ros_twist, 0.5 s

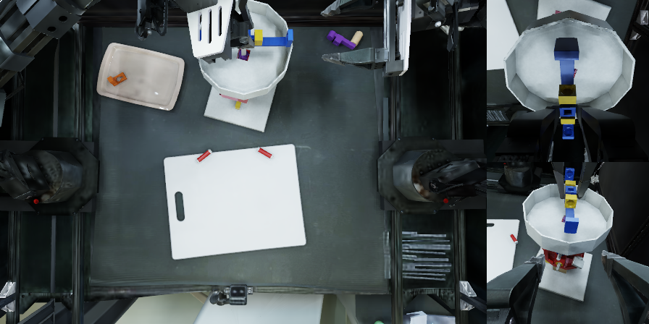R 233 -151 298, 0 94 -34, 99 4 10, 61. L 232 -19 295, 0 -41 -91, 100 0 -1, 18. Camera 15 -8 701, 3 -1 -100, 0 -100 1

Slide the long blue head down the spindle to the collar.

right_twist: {linear: {x: 0.000, y: 0.000, z: 0.000}, angular: {x: 0.00, y: 0.00, z: 0.00}}
right_gripper: {position: 0.062}
left_twist: {linear: {x: 0.001, y: 0.000, z: -0.013}, angular: {x: 0.02, y: 0.01, z: 0.00}}
left_gripper: {position: 0.000}
